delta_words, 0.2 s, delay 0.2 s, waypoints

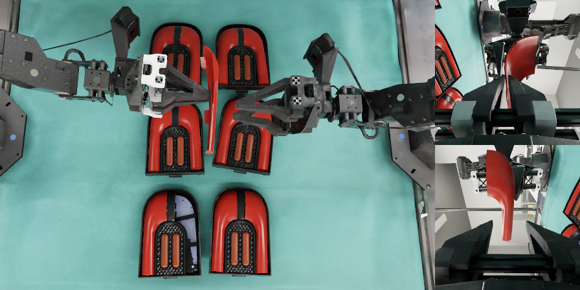R 45 568 190, -100 -2 -1, -2 100 -2, 47. L -16 573 216, 99 15 -5, 15 -99 0, 4. Camera 791, 1 97 23, 100 -1 0

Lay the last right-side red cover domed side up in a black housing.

R right 2 down 3 near 1 tipaway 0 close 1 L left 1 down 3 away 3 tipaway 0 close 4
